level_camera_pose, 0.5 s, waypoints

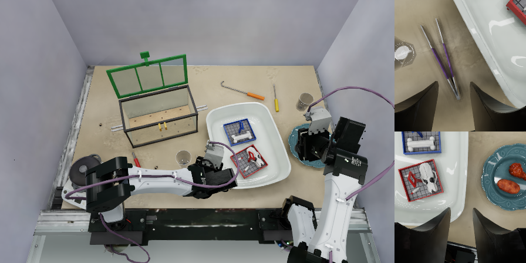R 341 755 350, -16 70 70, 97 -1 24, 31. L 32 911 305, 11 74 66, 96 8 -26, 43. Camera 976, 0 88 47, 100 0 0
R585689338484570570597499524031 L508728326511574566596508474043

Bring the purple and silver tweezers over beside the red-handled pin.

R585689338484570570597499524032 L507728329492568573599500512044
